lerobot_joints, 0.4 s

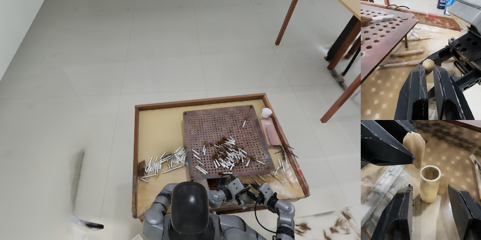R joints 33 -58 -26 1 50 -9 64, 188 -278 18, 64 65 -42, 71 -70 0, 36. L joints -67 -4 -74 -3 -65 21 41, 180 -258 66, 36 -91 -20, -92 -38 8, 9. Camera -111 25 1011, 57 2 -82, 1 -100 -2
{"right_j1.pos": 33.3, "right_j2.pos": -58.5, "right_j3.pos": -25.5, "right_j4.pos": 0.8, "right_j5.pos": 49.7, "right_j6.pos": -8.5, "right_j7.pos": 64.4, "right_grip.pos": 45, "left_j1.pos": -67.4, "left_j2.pos": -4.2, "left_j3.pos": -74.2, "left_j4.pos": -3.0, "left_j5.pos": -65.2, "left_j6.pos": 20.5, "left_j7.pos": 40.7, "left_grip.pos": 11}

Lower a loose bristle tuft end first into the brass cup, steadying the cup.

{"right_j1.pos": 32.0, "right_j2.pos": -58.6, "right_j3.pos": -23.9, "right_j4.pos": 0.4, "right_j5.pos": 49.0, "right_j6.pos": -8.0, "right_j7.pos": 63.5, "right_grip.pos": 0, "left_j1.pos": -68.0, "left_j2.pos": -5.2, "left_j3.pos": -73.5, "left_j4.pos": -0.1, "left_j5.pos": -64.7, "left_j6.pos": 19.4, "left_j7.pos": 39.0, "left_grip.pos": 7}
